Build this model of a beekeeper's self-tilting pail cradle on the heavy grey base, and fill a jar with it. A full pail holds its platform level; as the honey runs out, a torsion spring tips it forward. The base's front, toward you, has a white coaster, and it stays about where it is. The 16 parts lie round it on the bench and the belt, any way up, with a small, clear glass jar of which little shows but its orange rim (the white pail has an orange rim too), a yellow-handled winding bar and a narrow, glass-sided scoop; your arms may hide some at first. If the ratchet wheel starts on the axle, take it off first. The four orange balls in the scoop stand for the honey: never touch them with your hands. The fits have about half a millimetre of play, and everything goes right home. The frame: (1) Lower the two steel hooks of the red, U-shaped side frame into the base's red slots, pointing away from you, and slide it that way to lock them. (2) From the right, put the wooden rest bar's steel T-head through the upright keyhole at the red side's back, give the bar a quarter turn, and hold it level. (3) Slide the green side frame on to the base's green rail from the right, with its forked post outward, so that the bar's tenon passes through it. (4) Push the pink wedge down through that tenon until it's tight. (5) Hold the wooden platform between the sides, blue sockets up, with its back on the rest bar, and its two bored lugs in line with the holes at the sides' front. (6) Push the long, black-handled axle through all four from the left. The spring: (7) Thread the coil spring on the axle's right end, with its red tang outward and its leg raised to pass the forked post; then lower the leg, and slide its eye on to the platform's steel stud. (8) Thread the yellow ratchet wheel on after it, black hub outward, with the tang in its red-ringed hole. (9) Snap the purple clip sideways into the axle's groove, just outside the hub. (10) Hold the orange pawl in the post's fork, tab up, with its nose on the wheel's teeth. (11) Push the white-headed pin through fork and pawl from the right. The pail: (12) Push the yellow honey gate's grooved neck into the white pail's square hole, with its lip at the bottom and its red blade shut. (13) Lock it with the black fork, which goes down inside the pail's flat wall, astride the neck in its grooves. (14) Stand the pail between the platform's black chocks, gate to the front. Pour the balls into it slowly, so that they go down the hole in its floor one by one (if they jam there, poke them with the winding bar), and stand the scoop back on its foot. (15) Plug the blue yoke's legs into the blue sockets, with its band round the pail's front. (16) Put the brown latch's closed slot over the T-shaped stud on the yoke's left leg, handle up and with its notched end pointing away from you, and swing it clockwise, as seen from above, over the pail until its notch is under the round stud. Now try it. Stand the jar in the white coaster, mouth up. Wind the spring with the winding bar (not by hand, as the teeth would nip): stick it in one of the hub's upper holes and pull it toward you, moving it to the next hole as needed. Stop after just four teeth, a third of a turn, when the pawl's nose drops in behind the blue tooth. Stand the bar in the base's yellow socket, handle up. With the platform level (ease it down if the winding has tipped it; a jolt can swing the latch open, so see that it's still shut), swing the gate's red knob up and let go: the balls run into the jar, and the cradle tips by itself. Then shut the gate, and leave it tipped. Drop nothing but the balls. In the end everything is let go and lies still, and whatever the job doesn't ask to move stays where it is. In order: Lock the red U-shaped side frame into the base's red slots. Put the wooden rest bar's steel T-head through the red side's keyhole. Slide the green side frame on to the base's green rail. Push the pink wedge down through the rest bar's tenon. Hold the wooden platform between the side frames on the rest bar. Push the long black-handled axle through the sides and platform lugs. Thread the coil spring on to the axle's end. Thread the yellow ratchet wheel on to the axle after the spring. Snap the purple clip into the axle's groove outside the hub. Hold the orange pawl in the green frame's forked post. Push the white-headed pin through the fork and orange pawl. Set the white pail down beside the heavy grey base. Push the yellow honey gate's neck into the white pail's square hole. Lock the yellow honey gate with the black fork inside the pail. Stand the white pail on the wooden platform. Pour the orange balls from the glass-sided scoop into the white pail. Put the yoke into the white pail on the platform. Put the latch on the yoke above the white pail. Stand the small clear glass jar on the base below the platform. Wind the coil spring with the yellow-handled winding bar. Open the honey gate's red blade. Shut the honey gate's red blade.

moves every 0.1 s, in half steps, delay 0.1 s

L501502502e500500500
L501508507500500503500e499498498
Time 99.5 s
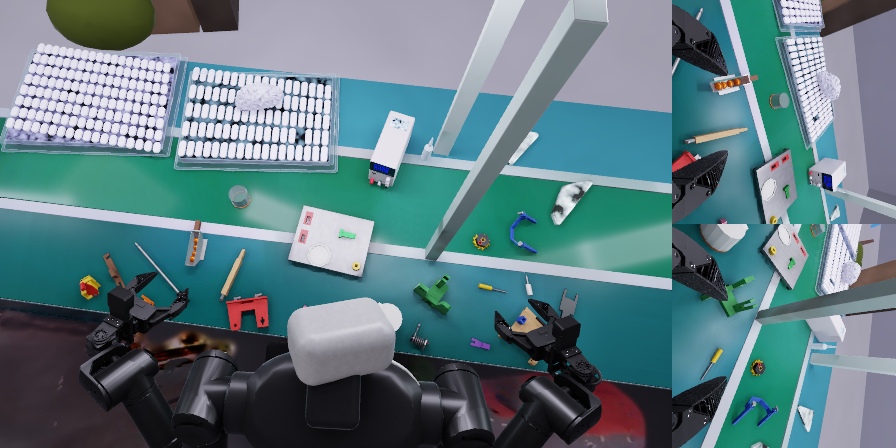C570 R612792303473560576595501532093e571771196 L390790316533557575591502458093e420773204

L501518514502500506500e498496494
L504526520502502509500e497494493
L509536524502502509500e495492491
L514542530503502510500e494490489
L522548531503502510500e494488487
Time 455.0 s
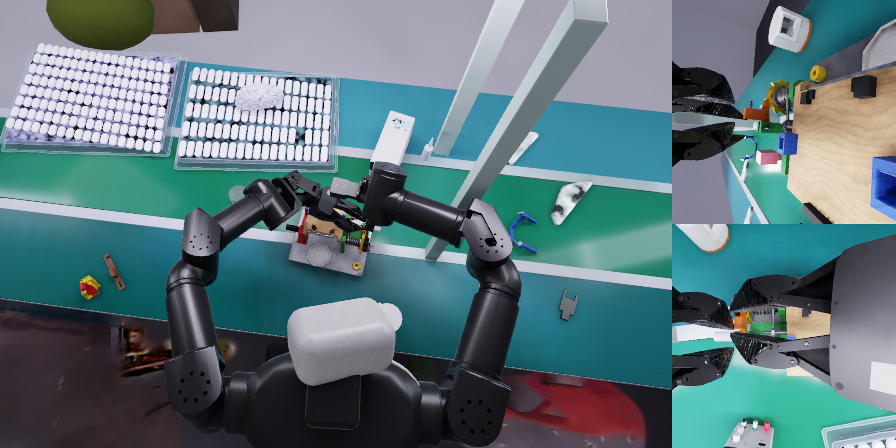C570 R523812364496600502524499597022e574715311 L518807360581552474524511596023e423736312

R518500491496504495500 L489500509
R518502491 L489500509
R518504491 L488500510
R518504491 L489500512
R518504491 L489500512
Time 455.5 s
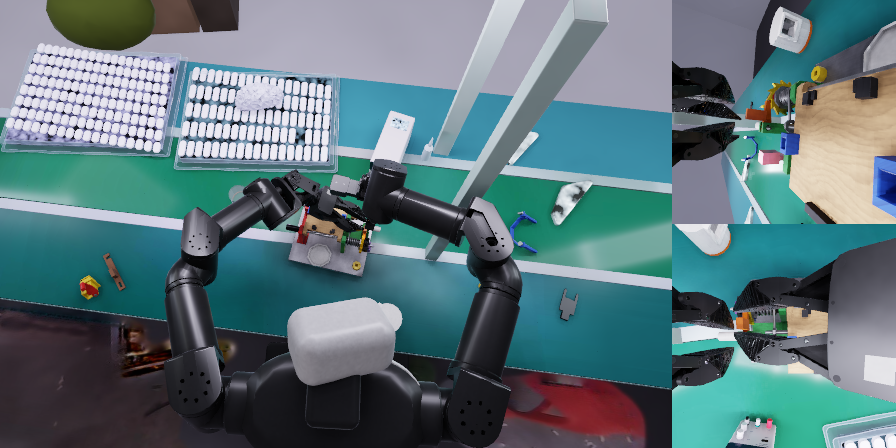C570 R523809364496600502524499597022e574713311 L518806359581552474524511596023e422736312

R520504489 L489500512
R520506489e504488499 L489500512
R520506489e504486499 L489500512
R523504494 L489500509
R522506492 L489500509
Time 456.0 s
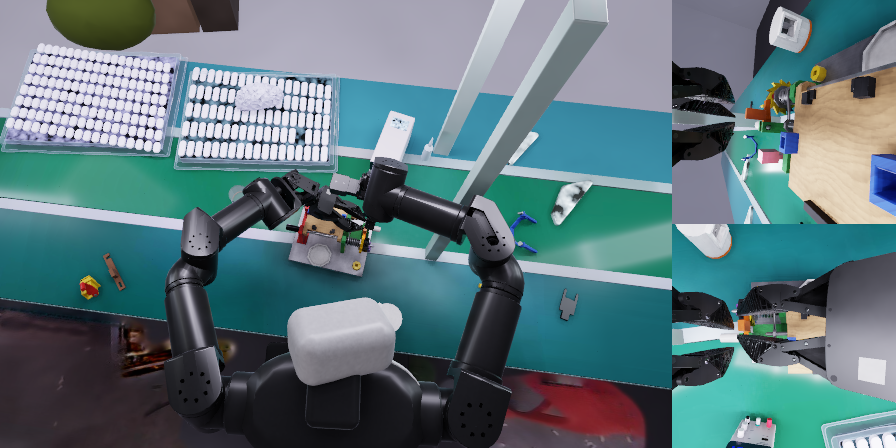C570 R523807364496600502524499597022e574711311 L518806360581552474524511596023e422736312

R521506491 L490500510
R521506488496502495500 L489500512
R522508490496502495500 L489500512
R522512490496504495500 L489500512
R524514491496504495500 L489500512
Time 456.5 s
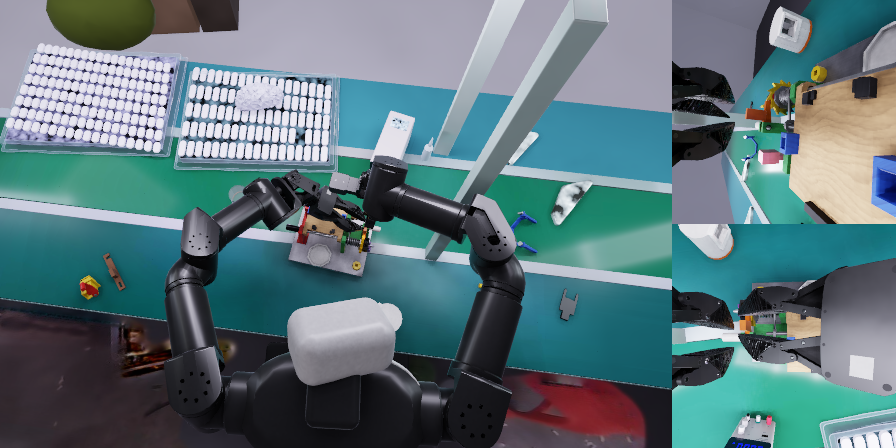C570 R522805364496600502524499597022e574709311 L518806359581552474524511596023e422736312

R521514491496504495500 L489500512
R521514491 L489500509
R522514492 L489500509
R521514491 L490500510
R521514491 L489500512
R521514491 L489500512
R521514491 L489500512
R521514491 L489500512
R516512495 L490500510
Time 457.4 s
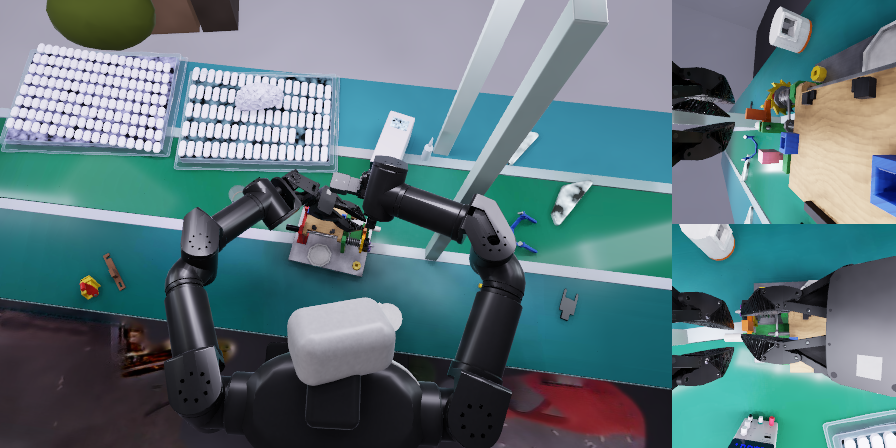C570 R524806363497600501525500597022e574709311 L518806360581552474524511596023e422736312

R510506497 L489500509
R506502498 L489500509
R504502499 L490500510
R504502499 L489500512
R504502499 L489500512
R504502499 L489500512
R504502499 L489500512
R504502499 L489500512
